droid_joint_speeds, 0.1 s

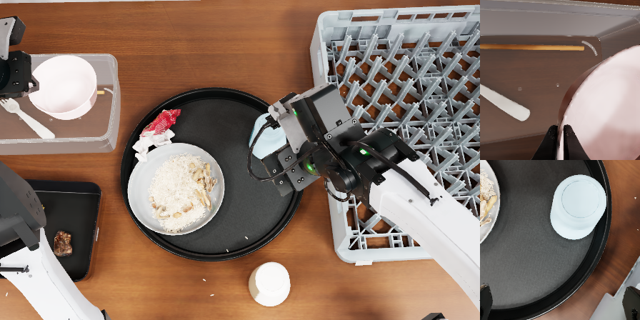R joints 31 87 68 -43 -1 -3, 317 -51 155, 39 27 -88, 56 -83 0, 89. L joints 25 128 126 -77 20 22, 453 401 162, 30 -24 -92, -3 -97 24, 5. Camera 24 43 888, 36 -1 -93, -2 -100 0

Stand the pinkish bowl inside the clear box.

[-0.05, 0.35, 0.09, 0.26, 0.03, 0.04, 0.06, -0.02, -0.05, -0.63, 0.68, -0.02, -0.03, 1.00]
